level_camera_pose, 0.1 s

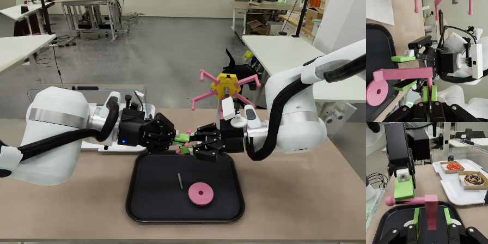R 14 430 443, -96 25 12, 12 0 99, 42. L 6 380 409, 96 26 7, 26 -97 -3, 8. Camera 581, 1 62 79, 100 -2 0
R503607361404525512512500599042 L502595352596526507526403497008

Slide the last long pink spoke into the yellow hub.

R503607361404525513513500599002 L502595352596525507526403497000
